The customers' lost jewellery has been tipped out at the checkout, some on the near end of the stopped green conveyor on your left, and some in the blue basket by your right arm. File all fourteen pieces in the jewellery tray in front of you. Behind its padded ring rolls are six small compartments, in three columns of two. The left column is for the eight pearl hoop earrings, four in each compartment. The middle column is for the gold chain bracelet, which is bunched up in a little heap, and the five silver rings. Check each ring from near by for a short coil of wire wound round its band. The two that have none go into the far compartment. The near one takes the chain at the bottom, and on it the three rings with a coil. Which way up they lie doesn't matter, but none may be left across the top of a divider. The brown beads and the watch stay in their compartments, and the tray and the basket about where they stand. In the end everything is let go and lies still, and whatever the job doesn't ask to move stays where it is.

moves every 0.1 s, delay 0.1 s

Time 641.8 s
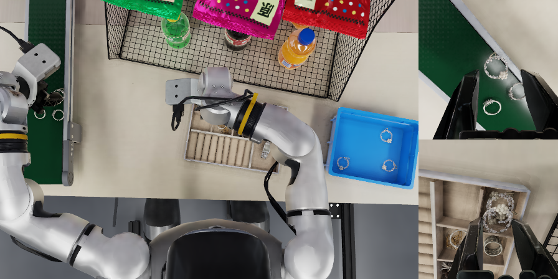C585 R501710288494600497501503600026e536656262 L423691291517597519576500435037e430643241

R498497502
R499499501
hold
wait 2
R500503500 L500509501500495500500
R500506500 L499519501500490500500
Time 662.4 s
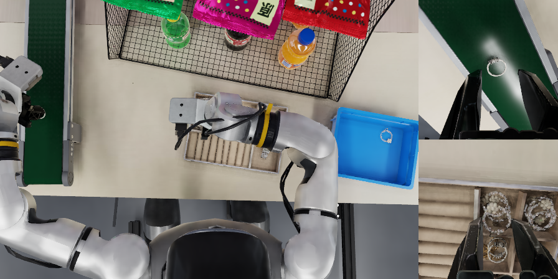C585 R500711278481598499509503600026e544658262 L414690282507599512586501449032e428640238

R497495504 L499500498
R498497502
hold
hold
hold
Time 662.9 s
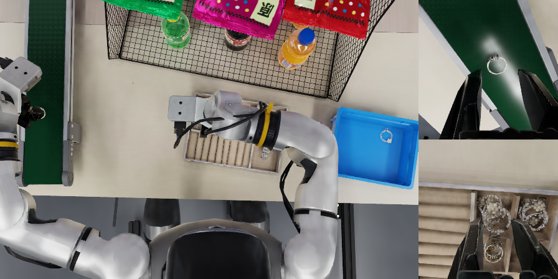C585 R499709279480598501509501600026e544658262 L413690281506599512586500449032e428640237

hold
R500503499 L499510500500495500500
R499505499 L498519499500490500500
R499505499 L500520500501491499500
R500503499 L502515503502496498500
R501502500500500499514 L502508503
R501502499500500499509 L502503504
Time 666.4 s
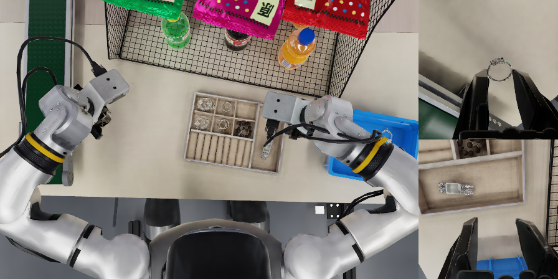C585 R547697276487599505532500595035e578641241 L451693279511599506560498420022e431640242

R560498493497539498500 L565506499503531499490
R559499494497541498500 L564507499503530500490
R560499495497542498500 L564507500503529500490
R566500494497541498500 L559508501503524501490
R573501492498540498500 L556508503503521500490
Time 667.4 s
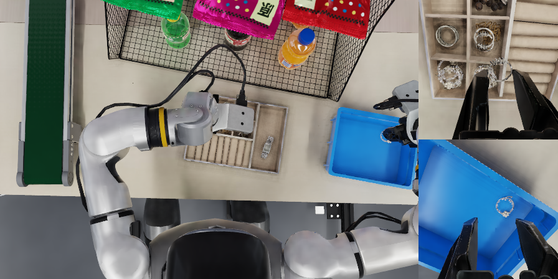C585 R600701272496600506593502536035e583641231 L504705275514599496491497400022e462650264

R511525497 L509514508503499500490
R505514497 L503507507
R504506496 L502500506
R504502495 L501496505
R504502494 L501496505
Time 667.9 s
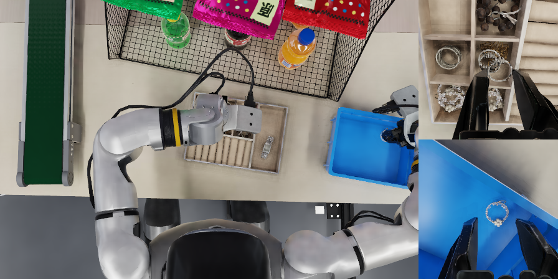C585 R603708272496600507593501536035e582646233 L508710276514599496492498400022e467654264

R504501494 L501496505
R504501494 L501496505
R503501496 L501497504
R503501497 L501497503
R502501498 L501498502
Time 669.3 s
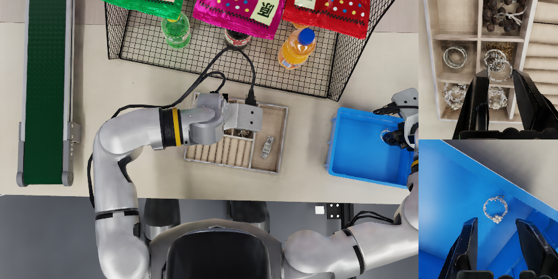C585 R604710271497600505595501531035e582647233 L508709277514599499492500400022e467653264

R500514502501512500500 L500504499
R500511502501507500500 L499504498499501501514
R501508502501504500500 L499503498499501501507
R501503503 L500503498
R501501502 L500502499
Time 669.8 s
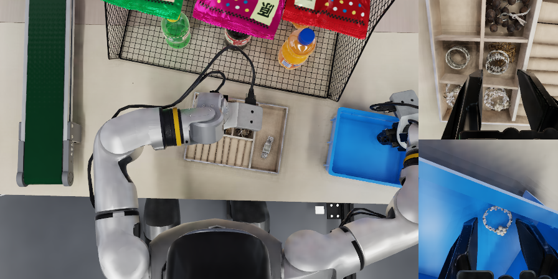C585 R604716271498600505598501518035e581650235 L508710278514599499492500400030e467654264

R499501501
R499502501
R499501501500500500483
R499501501500499500483
R498501501500499501491
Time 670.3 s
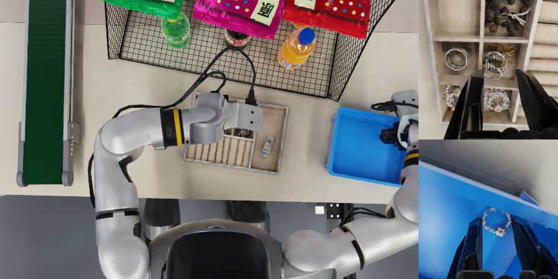C585 R604716271499600506598500517027e581650236 L508710278514599499491500400028e467654264

R499501501500499501492
R498501501500500501492
hold
hold
hold
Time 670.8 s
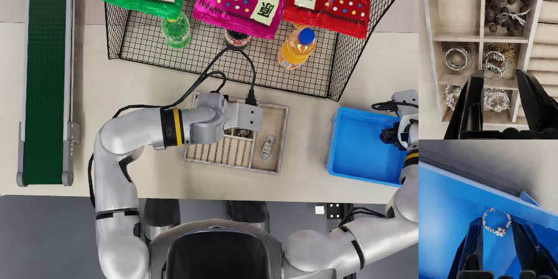C585 R604716271498600506599501517026e581649235 L508710278513599499491500400028e466653264

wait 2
R499487500 L498487499
R499474500 L496473499
R493453499500499499490 L475464494500496496540
R490440497499500498490 L455463488499493493540
R461457498499490499490 L437471483500488488539
R439480499498481499490 L435480478500487484520
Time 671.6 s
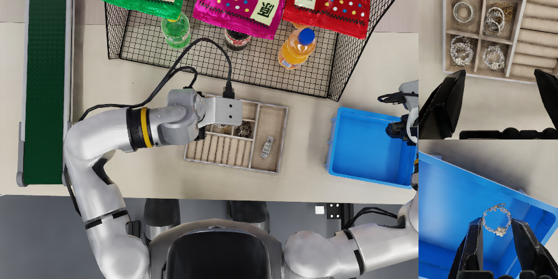C585 R599699273498600508598501521026e582642233 L495699277517598501501501400068e453647259

R423493501498470500490 L436484480501486482508
R419494506500463500490 L444483483503488482500
R424496506501460500490 L456484487503493485500
R427497505501459500490 L463485490503496488500
R432499506502459500490 L475488494503499492500
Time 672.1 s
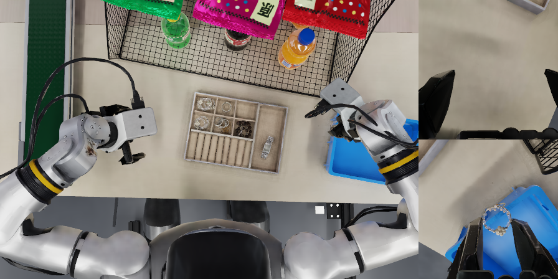C585 R566697274495600502574503567026e580640236 L464694269535593509525500403082e426642231

R435501507503459499490 L479492497502500495500
R436504506502459499490 L491495498501501497500
R434505507502458499490 L494499498
R432505509502460499490 L498501498
R430506510502462500490 L498501498
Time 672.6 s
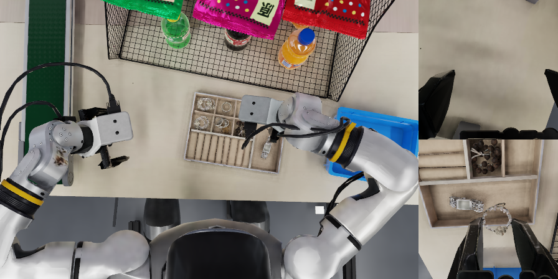C585 R536699275493600499522503597026e570643251 L458691268541591512525502403082e425636223

R433505512503471500490 L497501498
R436505513503477500490 L497501498
R448508513503488500490 L498501499
R458511514503495501490
R476514512503501501490
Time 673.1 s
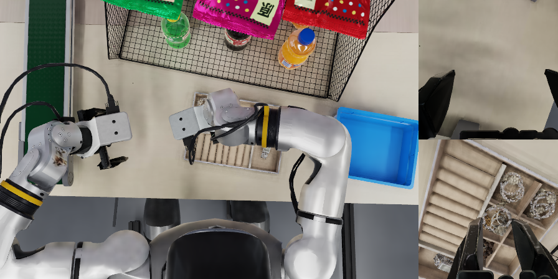C585 R503705276495600495473503596026e544646263 L457691268540591512525501403082e425636222

R489515510503502501490
R498508510503503500490
R499501508
R499497507
R499496506
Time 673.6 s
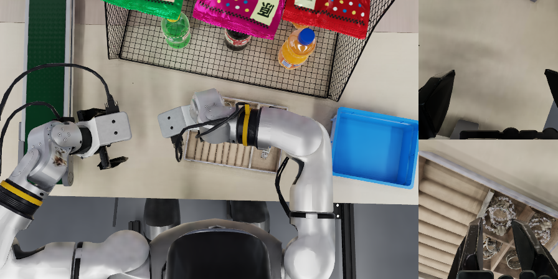C585 R498710277495600495474503596026e538650263 L457691268541591512526501403082e425636222

R499496505
R499496505
R499496504
R499496503
R500497502
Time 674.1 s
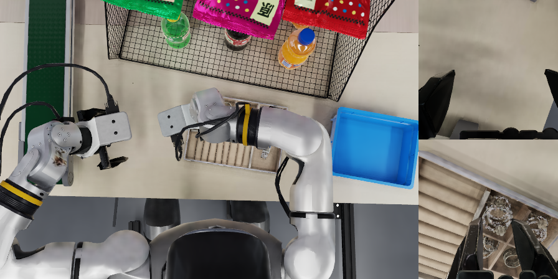C585 R498710278495600497474502597026e538650263 L457691268541591512526501403082e425636222

hold
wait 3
R500503501
R500505502
R500505501500499500514
R501504500499499500507
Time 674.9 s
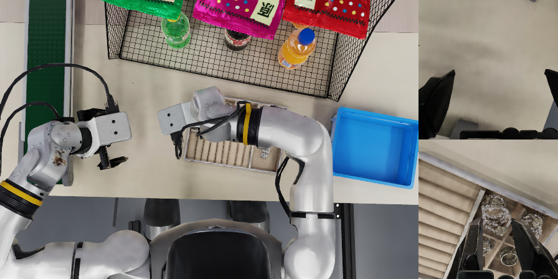C585 R498710279494600498474500597028e538649263 L457691268541591512526501403082e425636222

R501503499
R501503499
R502503499
R502503498
R501502498
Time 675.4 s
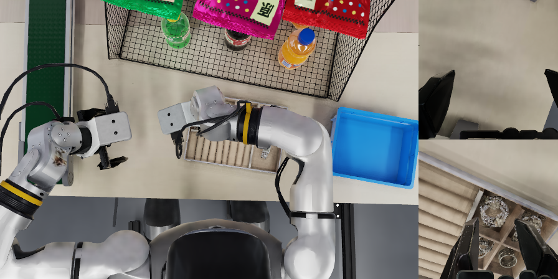C585 R498710279494600498474501596033e538649263 L457691268541591512526501403082e425636222

hold
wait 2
R501488499
R502476499
R514464492500511508540
R524461484499520516540
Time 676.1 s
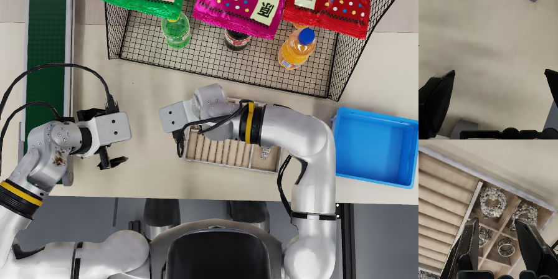C585 R500706280494600498476500597041e542648263 L457691268541591512526501403082e425636222

R533467477500527521534
R532473473500528523514
R531477476502524520505
R529476482503519517500
R522479488504511511500e533498470
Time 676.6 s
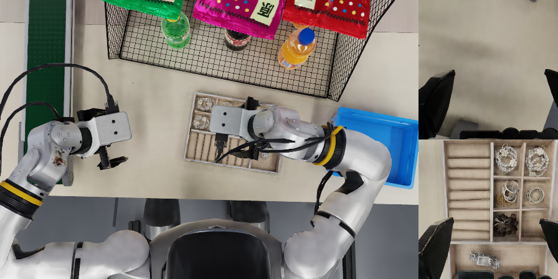C585 R517696271466594504519502598081e566654253 L457691268541591512526501403082e425636222

R517484491503505506500e526485475
R505491492501500504500
R498496494500498503500
R496499497
R499499499
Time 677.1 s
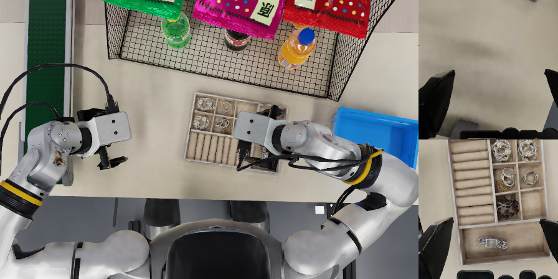C585 R523691268460591510526500597081e575652245 L457691268541591512526501403082e425636222

R499500499
hold
hold
hold
hold
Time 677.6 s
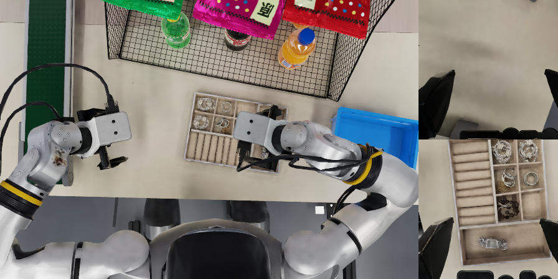C585 R522691268460591510526501597081e576652245 L457691268541591512526501403082e425636222

hold
hold
hold
hold
hold
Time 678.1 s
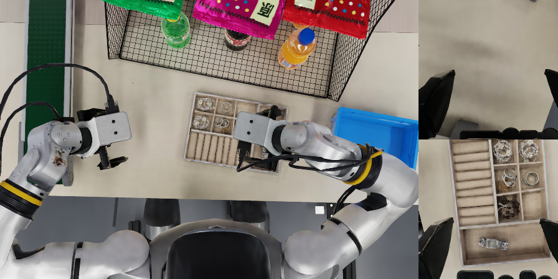C585 R522691268460591510526501597081e576652245 L457691268541591512526501403082e425636222

hold
hold
hold
hold
hold
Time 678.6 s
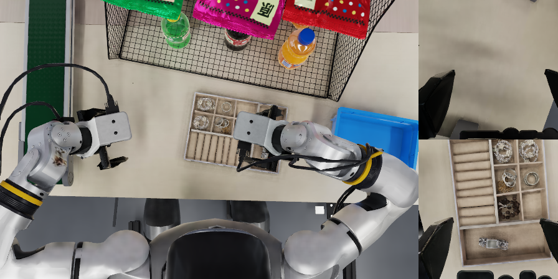C585 R522691268460591510525501597081e576652245 L457691268541591512526501403082e425636222

done
